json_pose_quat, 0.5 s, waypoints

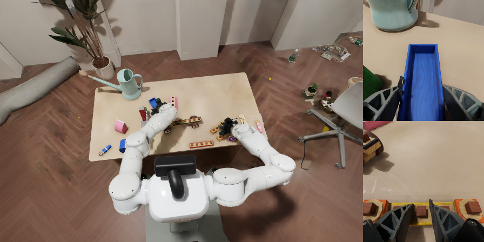R 474 -307 28, 59 39 -70, 55 -84 0, 22. L 649 127 34, 62 35 -70, 49 -87 0, 52. Camera -138 -21 1304, 46 -1 -89, -6 -100 -2
{"right": {"position": [0.474, -0.307, 0.028], "rotation": [0.109, -0.884, -0.265, -0.369], "gripper": 0.022}, "left": {"position": [0.649, 0.127, 0.034], "rotation": [0.096, -0.892, -0.237, -0.372], "gripper": 0.052}}

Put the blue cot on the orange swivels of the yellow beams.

{"right": {"position": [0.474, -0.308, 0.028], "gripper": 0.023}, "left": {"position": [0.632, 0.117, 0.087], "rotation": [0.075, -0.931, -0.088, -0.347], "gripper": 0.011}}
